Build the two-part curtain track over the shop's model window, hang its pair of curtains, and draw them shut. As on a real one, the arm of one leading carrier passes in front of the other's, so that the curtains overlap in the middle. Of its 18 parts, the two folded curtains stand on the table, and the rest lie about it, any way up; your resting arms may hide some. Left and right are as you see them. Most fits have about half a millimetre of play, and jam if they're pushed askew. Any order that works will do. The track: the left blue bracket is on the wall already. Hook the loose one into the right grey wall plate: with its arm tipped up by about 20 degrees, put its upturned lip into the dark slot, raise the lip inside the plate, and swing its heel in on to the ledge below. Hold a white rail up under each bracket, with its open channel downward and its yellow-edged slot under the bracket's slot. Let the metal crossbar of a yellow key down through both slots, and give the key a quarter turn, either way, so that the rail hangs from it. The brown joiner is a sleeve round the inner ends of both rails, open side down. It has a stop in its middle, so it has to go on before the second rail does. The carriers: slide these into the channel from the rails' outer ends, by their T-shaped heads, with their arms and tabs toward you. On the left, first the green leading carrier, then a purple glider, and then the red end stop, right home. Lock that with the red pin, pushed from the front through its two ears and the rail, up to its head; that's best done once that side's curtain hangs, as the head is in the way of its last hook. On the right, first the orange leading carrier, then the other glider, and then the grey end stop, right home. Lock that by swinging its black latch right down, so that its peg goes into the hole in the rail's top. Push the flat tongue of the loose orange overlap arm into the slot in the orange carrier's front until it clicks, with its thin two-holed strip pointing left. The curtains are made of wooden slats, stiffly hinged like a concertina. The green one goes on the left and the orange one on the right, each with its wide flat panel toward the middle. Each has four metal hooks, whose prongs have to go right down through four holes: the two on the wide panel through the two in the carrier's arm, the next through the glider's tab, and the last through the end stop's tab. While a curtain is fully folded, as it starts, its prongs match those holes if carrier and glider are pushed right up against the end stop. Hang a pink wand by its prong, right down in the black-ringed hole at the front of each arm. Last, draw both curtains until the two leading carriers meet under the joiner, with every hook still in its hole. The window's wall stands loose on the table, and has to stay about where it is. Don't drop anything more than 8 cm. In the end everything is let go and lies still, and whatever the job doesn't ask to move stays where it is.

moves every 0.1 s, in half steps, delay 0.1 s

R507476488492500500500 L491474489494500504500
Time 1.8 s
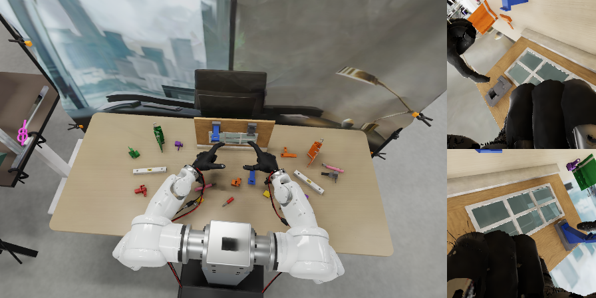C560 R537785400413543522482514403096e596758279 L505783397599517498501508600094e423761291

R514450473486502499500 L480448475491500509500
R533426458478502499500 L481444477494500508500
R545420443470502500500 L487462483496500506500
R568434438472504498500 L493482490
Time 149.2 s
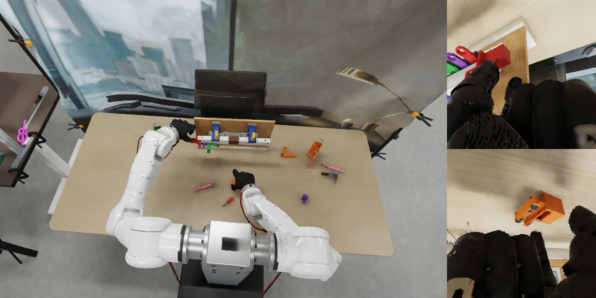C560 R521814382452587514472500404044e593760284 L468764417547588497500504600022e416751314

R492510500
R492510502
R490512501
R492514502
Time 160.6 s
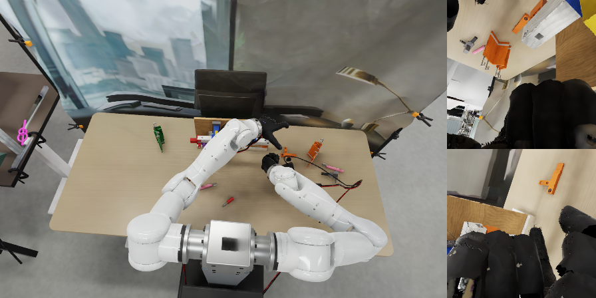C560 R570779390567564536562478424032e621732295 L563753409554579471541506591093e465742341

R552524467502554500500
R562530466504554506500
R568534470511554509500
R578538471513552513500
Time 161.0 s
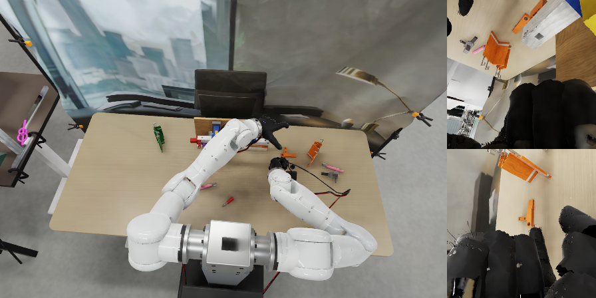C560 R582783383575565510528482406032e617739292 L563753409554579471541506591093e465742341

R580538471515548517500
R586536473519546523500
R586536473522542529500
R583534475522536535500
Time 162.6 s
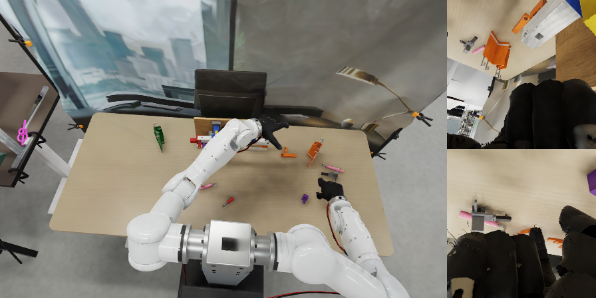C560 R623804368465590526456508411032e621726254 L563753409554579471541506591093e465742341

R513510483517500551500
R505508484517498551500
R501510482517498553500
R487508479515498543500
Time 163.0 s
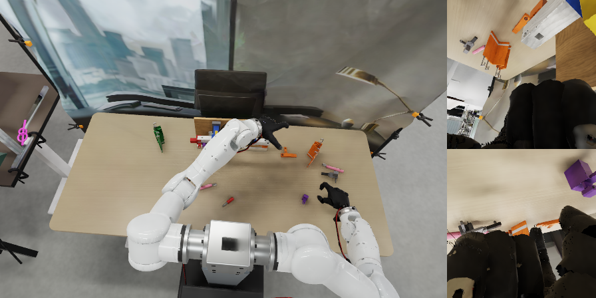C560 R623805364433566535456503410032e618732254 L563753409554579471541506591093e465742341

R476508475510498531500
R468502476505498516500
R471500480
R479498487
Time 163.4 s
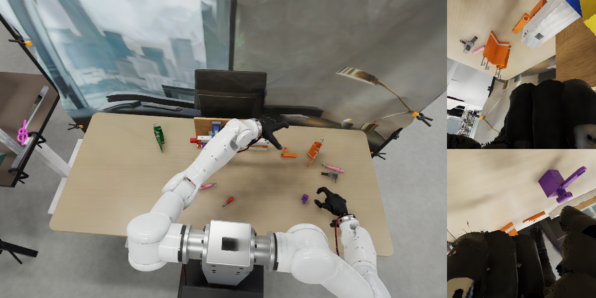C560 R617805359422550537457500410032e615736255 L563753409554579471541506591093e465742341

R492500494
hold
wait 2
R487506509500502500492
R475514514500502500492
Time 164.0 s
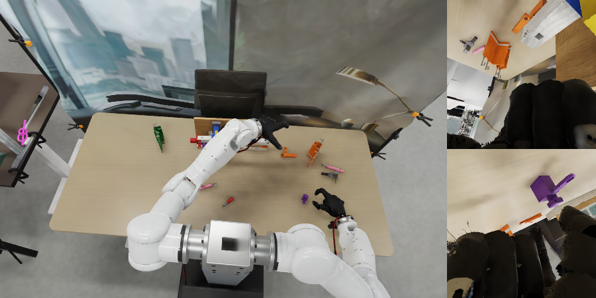C560 R616806358422550537457500410031e614736253 L563753409554579471541506591093e465742341

R469514512
R475512510
R481510509
R488506507
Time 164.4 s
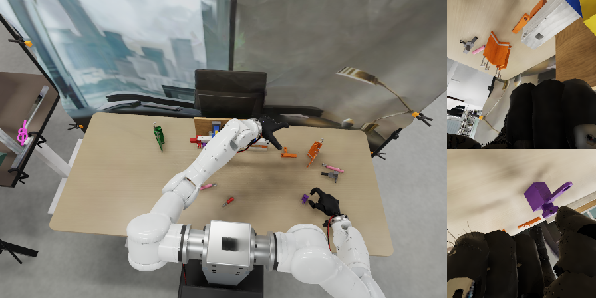C560 R611808361422550538457500410027e613739253 L563753409554579471541506591093e465742341

R490506505
R488508505
R486508505
R488508507
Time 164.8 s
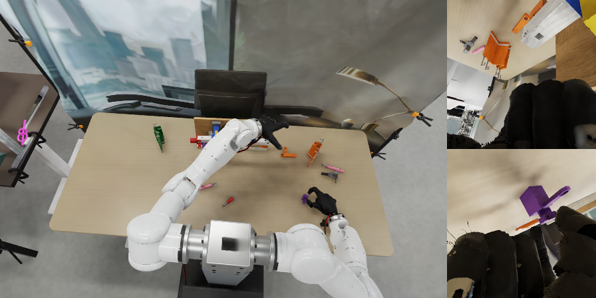C560 R609810362422550538457500410027e612740254 L563753409554579471541506591093e465742341

R490508505
R494504502500500500475
R498502500500500500475
R498502500500500500493
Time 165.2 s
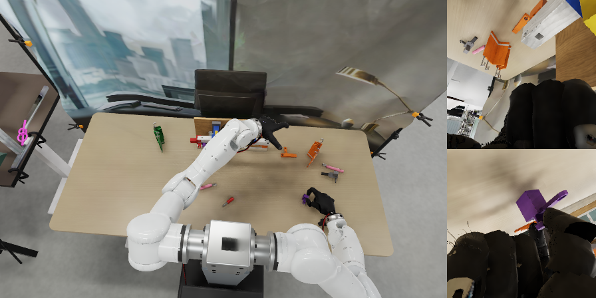C560 R608811362422550538457500410010e611741254 L563753409554579471541506591093e465742341

R498502500500500500493
R498502500500500500493
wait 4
R500474500
R500446500
R496434502497496482493
R488444503492492464493
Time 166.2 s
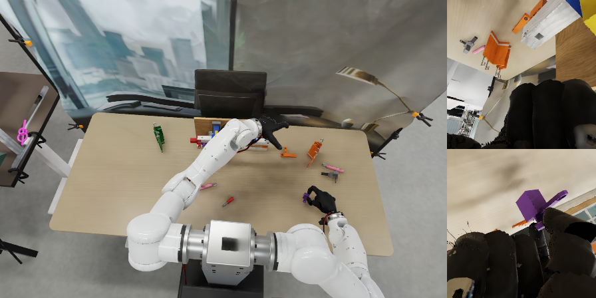C560 R607805363423552538456500410010e613737252 L563753409554579471541506591093e465742341

R466456506487488455493
R453468511487488449493
R433478518489486449493
R421488523487486451493
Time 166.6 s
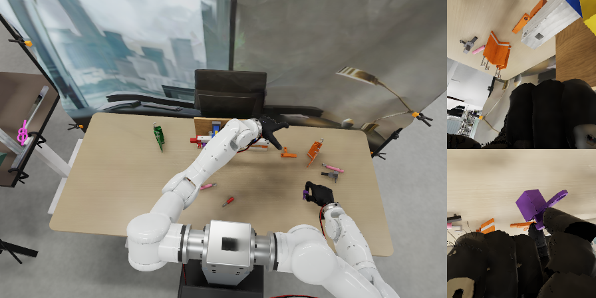C560 R602799364445579527463505407010e618727249 L563753409554579471541506591093e465742341

R407498526487486451493
R402502528489486451493
R396510528487486453493
R396514532487486453493
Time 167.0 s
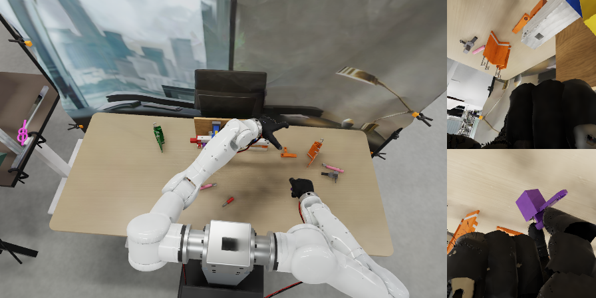C560 R586801368478597513472507404010e621728259 L563753409554579471541506591093e465742341

R398518534489486453493
R400520534489486455493
R412528529487488455493
R423532527487488453493
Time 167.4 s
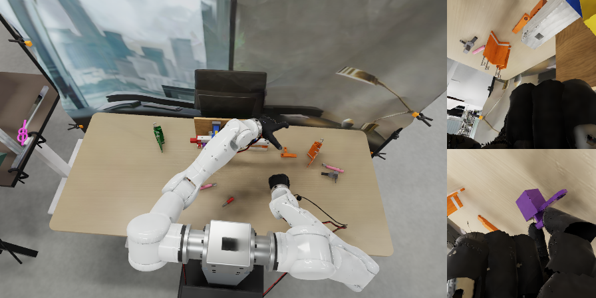C560 R569806373515599503483505402010e613744277 L563753409554579471541506591093e465742341

R445532519487488457493
R461528512490490461493
R480522507492494472493
R486516503495496482493
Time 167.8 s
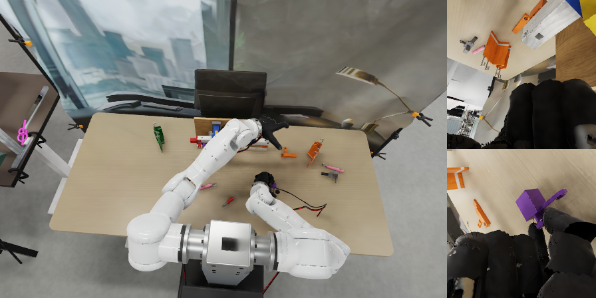C560 R559813376546589496491500400010e600755290 L563753409554579471541506591093e465742341

R498506502497498490493
hold
hold
hold
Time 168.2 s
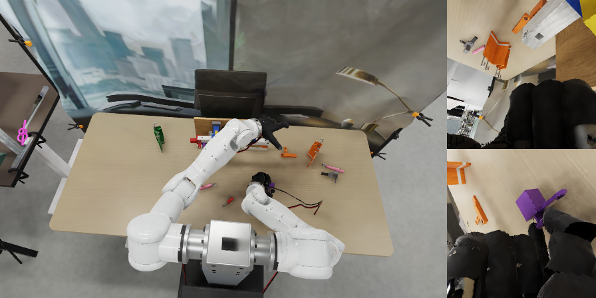C560 R559814377550587496492500400010e597757292 L563753409554579471541506591093e465742341

hold
R500508500
R500514502500504500493
R498516500
R498514500500504500493
R498510500
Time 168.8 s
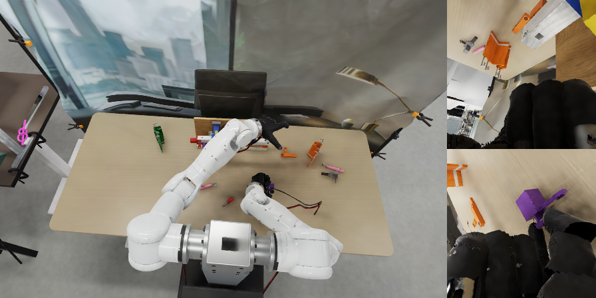C560 R559816377550587495490500400010e596757292 L563753409554579471541506591093e465742341

R498508500
R500506500
R500506500
R498506500
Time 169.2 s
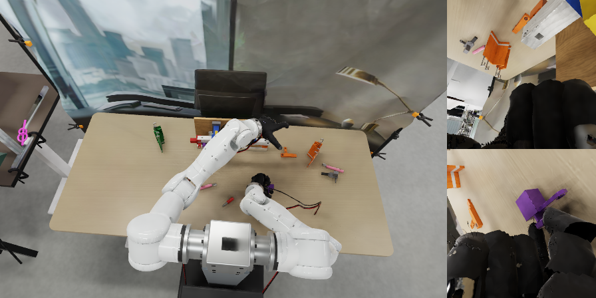C560 R559818377550587494489500401010e595758292 L563753409554579471541506591093e465742341

R498504500
hold
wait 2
R500500500500500502515
R500500500500500500515
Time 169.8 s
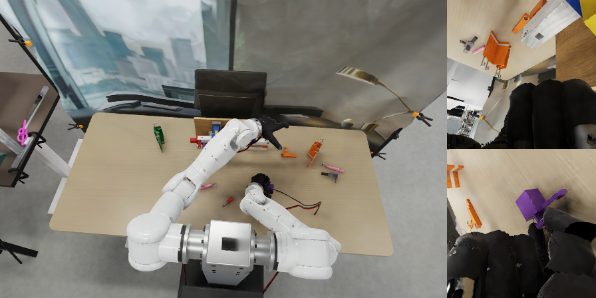C560 R559819377549587495489500401010e595758292 L563753409554579471541506591093e465742341

R500500500500500500511
hold
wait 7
R492484500
R484468501
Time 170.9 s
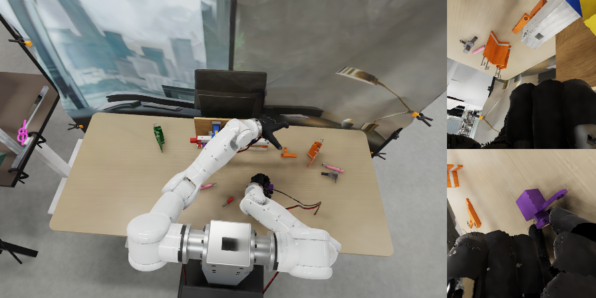C560 R559818377549587494489499401018e595758292 L563753409554579471541506591093e465742341

R486444507501498510507
R493430508503498522507
R533442508506498528516
R562466502506498530513
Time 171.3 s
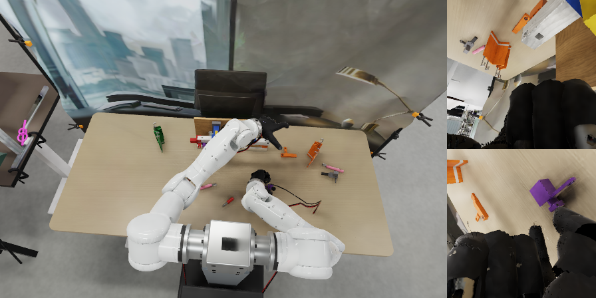C560 R556808377539592495491499400027e599755291 L563753409554579471541506591093e465742341

R562492500503500520506
R536508500503500514500
R514510497500500508500
R510504497
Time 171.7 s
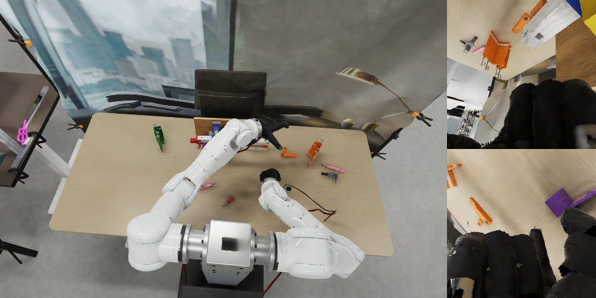C560 R565807378525597498492500400035e609749285 L563753409554579471541506591093e465742341

hold
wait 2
R506516500502500500496
R508532500
R510536495
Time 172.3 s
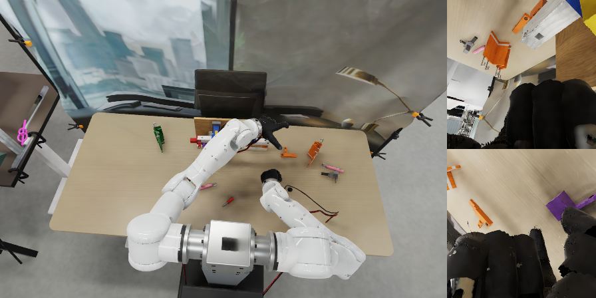C560 R566809378525597499492501400035e609749284 L563753409554579471541506591093e465742341

R506530496
R504524498
R502516498
R500512498
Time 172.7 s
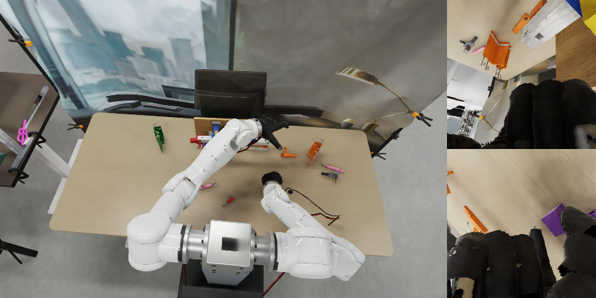C560 R568814378525597498492500400035e609749283 L563753409554579471541506591093e465742341

R500514498
R500516496
R502516496
R500514498
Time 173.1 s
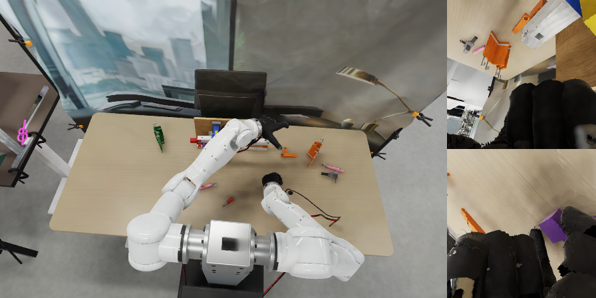C560 R568816377525597499492501400035e609749283 L563753409554579471541506591093e465742341

R500508498500500500466
R498504498500500500466
R498502498500500500486
R498502500500500500486
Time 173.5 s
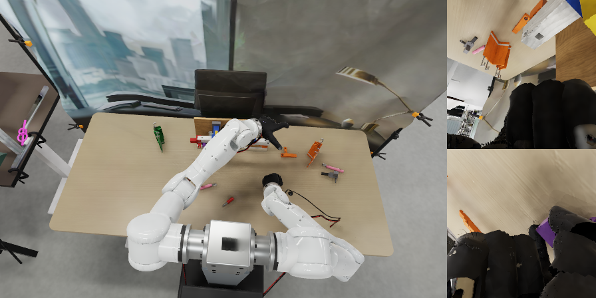C560 R569818377525597499492501400018e608750283 L563753409554579471541506591093e465742341

R496502500500498500486
hold
hold
hold
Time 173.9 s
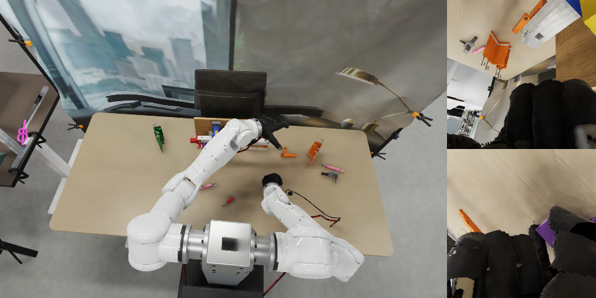C560 R568818377525597499492501400018e609749282 L563753409554579471541506591093e465742341

hold
R500474498
R500446498
R502432508503500520490
R503432516504500538490
R516436527505500544490
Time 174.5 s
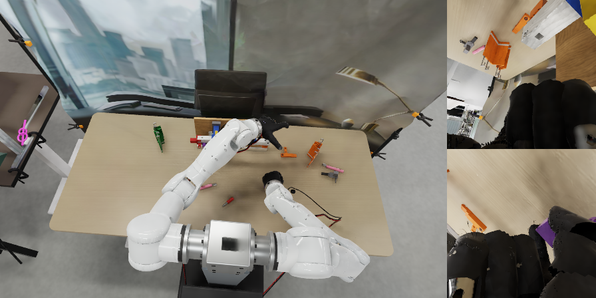C560 R567808377511599498493499400018e613745281 L563753409554579471541506591093e465742341

R516440535507500550490
R521440547507502552490
R523446553505502552490
R522446563505502552490 L510514505508492506500
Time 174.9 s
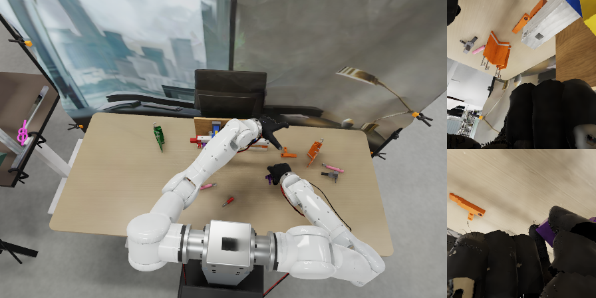C560 R567798384476597500495499400018e618739278 L563753409554579471541506591093e465742341

R522448567505502550490 L521528509517484513500
R518450573505502552490 L534538500519480517500
R515452575505502554490 L536542502521478519500
R511458573505502554490 L530536498517484515500
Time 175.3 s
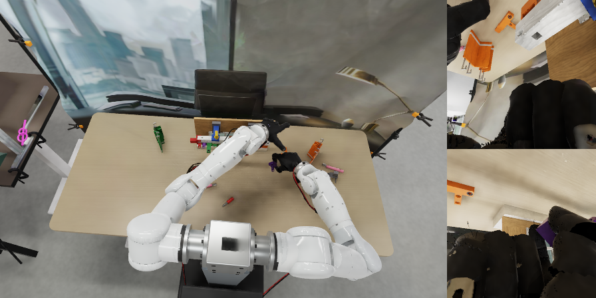C560 R569787397436577501497499400018e615742284 L568759412548587491526495596093e469743340

R506460572505502554490 L520526497511490509500
R502468564505502554490 L508514500504496504500
R498472560505502554490 L504506498
R495482546503502548490
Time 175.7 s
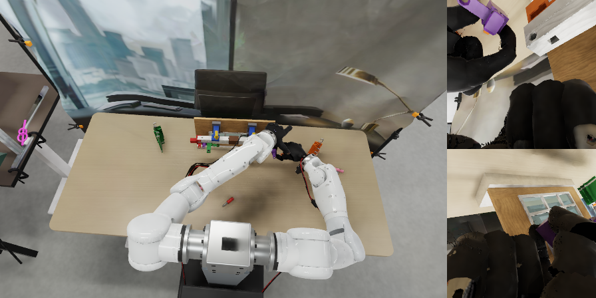C560 R568781408414551503497501400018e609747293 L570762411545589497523492597093e472743338

R490488535503502542490
R491494521502502532490
R493498514499500522490
R498498508501500510490
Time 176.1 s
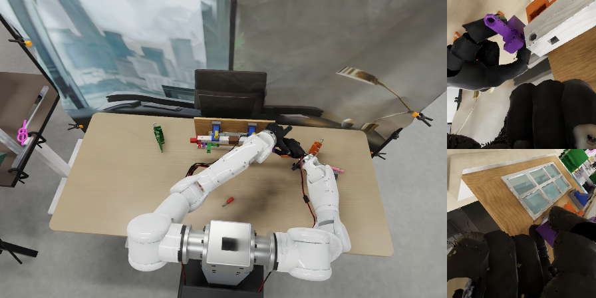C560 R566779414403525504497501400018e602751300 L570762411545589497523492597093e472743338

R500498504
hold
hold
R502496502
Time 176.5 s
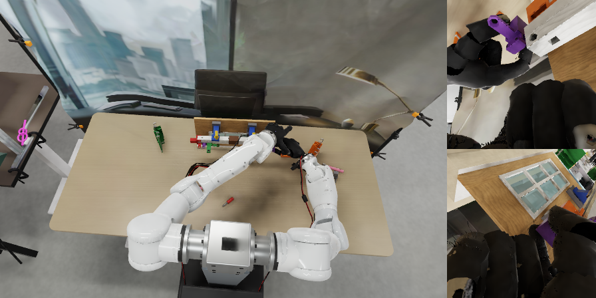C560 R566779414403522504497501400018e601751302 L570762411545589497523492597093e472743338

R502496502
hold
R496496500492500502490
R490496501482502505490
R490498499488500503490
R492498498
R494500500
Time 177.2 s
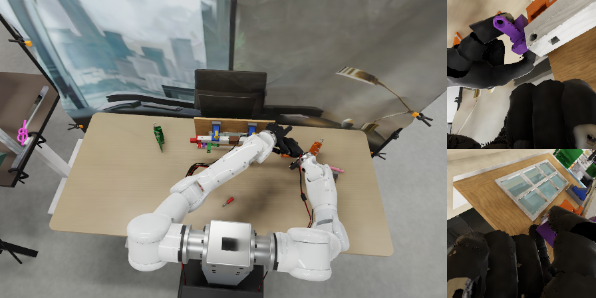C560 R564779414402520503496494400018e601751301 L570762411545589497523492597093e472743338

R492500500
R490500499
R490500499
R490502499
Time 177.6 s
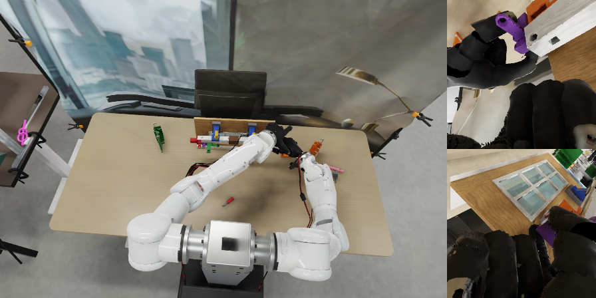C560 R563778414402521502496494400018e601751301 L570762411545589497523492597093e472743338

R490502501
R488500501
R484500501
R488500501
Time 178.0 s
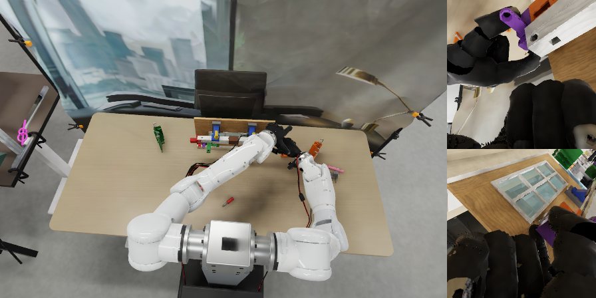C560 R561778415402521502496494400018e601752301 L570762411545589497523492597093e472743338

R488500499
R486500501
R488500501
R492500498
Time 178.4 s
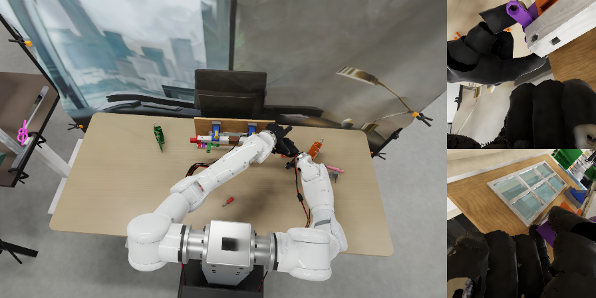C560 R559778415402521502496494400018e600752301 L570762411545589497523492597093e472743338

R494500500
R492500500
R490500501
R494500500
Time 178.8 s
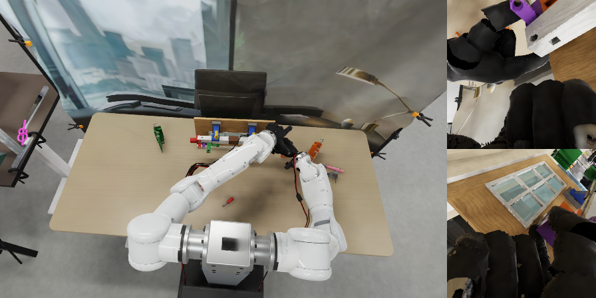C560 R558778415402521502496493400018e600753301 L570762411545589497523492597093e472743338

hold
hold
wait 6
R500500500500500500516
R500500500500500500516
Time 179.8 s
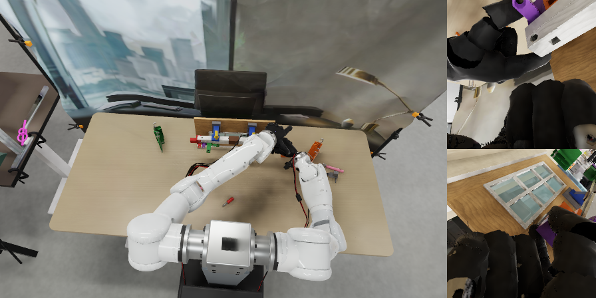C560 R557778415402521502496493400018e599753301 L570762411545589497523492597093e472743338

R500500500500500500513
hold
hold
hold
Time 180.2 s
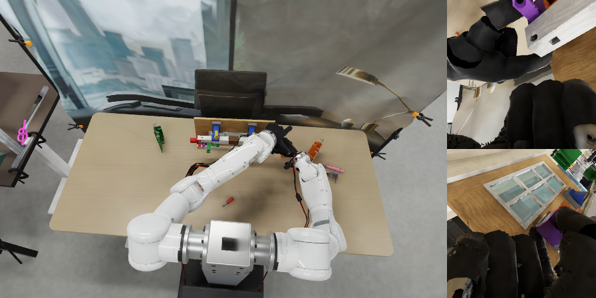C560 R557778415402521502496493400027e600752301 L570762411545589497523492597093e472743338

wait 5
R520496499
R540490500
R574482491497498484500
R591476484494494470500
R605470478493492458500
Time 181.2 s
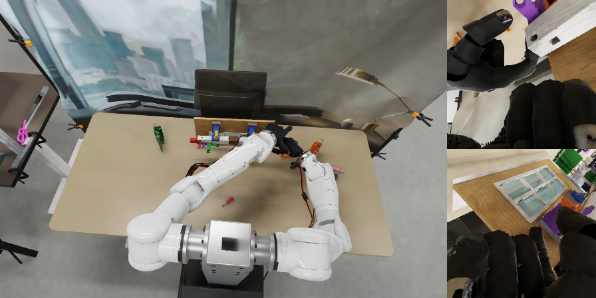C560 R569776412405530498499491400027e606748300 L570762411545589497523492597093e472743338

R606472471493490450500
R612478469493490448500
R612484469493492448500
R612492469493494446500
